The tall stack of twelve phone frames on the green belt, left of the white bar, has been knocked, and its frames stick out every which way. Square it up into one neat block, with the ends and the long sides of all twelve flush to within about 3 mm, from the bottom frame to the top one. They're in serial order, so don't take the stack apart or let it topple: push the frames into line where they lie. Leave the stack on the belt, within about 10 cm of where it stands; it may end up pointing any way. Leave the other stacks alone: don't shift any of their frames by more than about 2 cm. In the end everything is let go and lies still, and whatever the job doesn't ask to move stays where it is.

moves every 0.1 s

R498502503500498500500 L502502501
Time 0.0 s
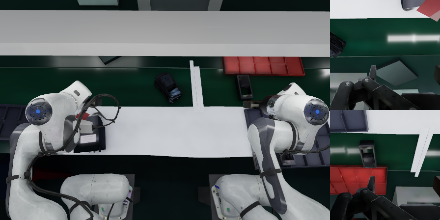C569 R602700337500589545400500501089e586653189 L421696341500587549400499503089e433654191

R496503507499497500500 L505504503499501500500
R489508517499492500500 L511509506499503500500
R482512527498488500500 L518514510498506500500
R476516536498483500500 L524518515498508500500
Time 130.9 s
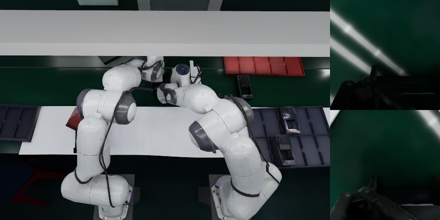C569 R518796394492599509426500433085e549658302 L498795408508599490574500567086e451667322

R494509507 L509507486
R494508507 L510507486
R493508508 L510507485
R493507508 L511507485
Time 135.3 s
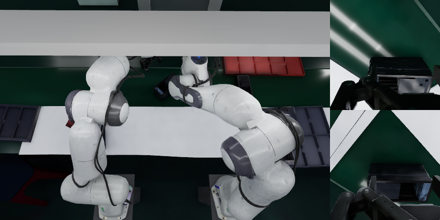C569 R526756385487598512427499432085e568634280 L489756419511598487574501567086e445658317

R507493488 L497492499
R507499489500502498500 L497497499
R506500490500502498500 L497498499
R506499491500502498500 L497498499
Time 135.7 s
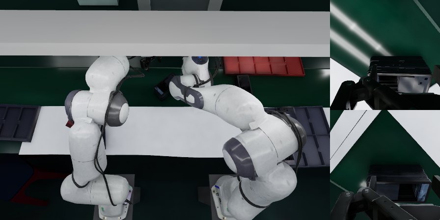C569 R527755384487598512427498432085e569633279 L489755419511598487574501567086e445658317

R505497493 L497498499
R503495495 L498498499
R501495497 L498498499
R501496499 L499499498
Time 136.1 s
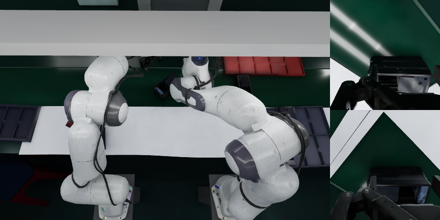C569 R528754382488599512426499433085e570633277 L488755419512598487574500567086e445658317

L499499498
hold
R500502502
R499502502
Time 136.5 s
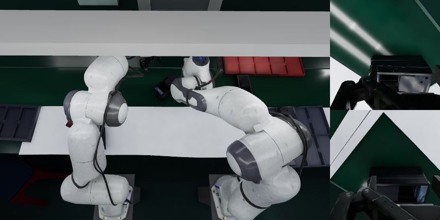C569 R528753382488599512426499433085e571632277 L488754418512598487574500567086e445657316

R499502502
R499502502
R499502502
R499502502
R499502502
R499502502
R499502502
R499502502
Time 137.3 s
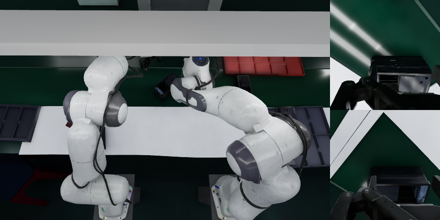C569 R528754382488599512426499433085e571632277 L488754418512598487574500567086e444657316

R499502502
R499501502
hold
hold
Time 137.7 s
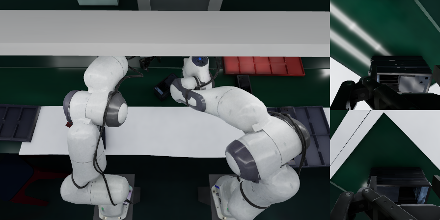C569 R528754382488599512426500433085e570632277 L488754418512598487574500567086e444657316

hold
hold
hold
hold
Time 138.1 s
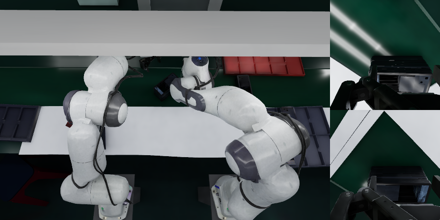C569 R528754383488598513426500433085e570633277 L488754418512598487574500567086e444657316

hold
hold
hold
hold
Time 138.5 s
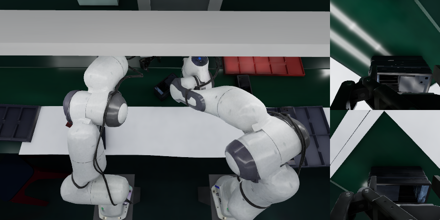C569 R528754383488599513426500433085e570633277 L488754418512598487574500567086e444657316

hold
hold
hold
hold
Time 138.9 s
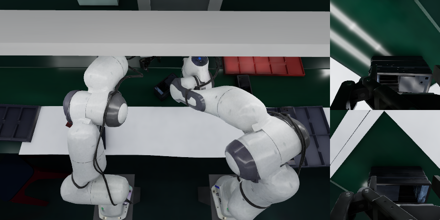C569 R528754383488599513426500433085e570633277 L488754418512598487574500567086e444657316

hold
hold
hold
hold
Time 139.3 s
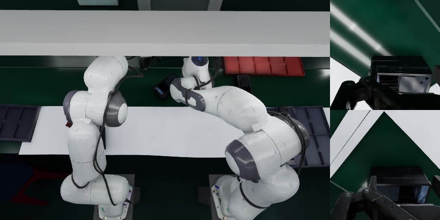C569 R528754383488599513426500433085e570633277 L488754418512599487574500567086e444657316

done
